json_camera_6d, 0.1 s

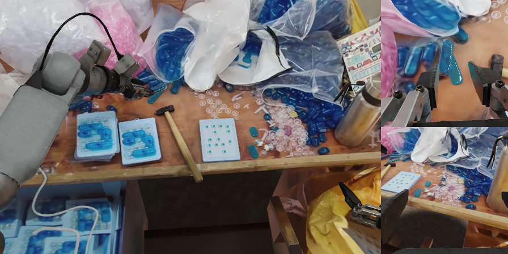R 338 94 738, -34 -59 73, 94 -30 19, 100. L -120 -105 1018, 49 2 87, 67 63 -39, 34. Camera 837, 0 -57 -82
{"right": {"position": [0.338, 0.094, 0.738], "rotation": [-0.104, -0.752, -0.651, 0.935, -0.296, 0.193], "gripper": 0.100}, "left": {"position": [-0.120, -0.105, 1.018], "rotation": [0.559, -0.773, -0.298, 0.667, 0.634, -0.392], "gripper": 0.034}}

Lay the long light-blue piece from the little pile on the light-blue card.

{"right": {"position": [0.338, 0.094, 0.738], "rotation": [-0.104, -0.752, -0.651, 0.935, -0.296, 0.193], "gripper": 0.100}, "left": {"position": [-0.122, -0.107, 1.019], "rotation": [0.559, -0.774, -0.296, 0.669, 0.633, -0.390], "gripper": 0.033}}
